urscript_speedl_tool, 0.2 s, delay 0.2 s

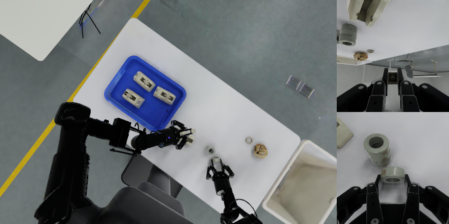R 255 979 -230, -4 70 71, 100 0 6, 44. L 97 855 -62, 81 57 15, -18 1 98, 17. Camera 1003, 0 100 3, 100 0 0

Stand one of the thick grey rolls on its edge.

speedl(in_tool([0.003, 0.002, -0.001, 0.01, 0.00, 0.00]), a=5) # right
rq_move(75) # right
speedl(in_tool([0.000, 0.000, 0.000, 0.00, 0.00, 0.00]), a=5) # left
rq_move(223) # left
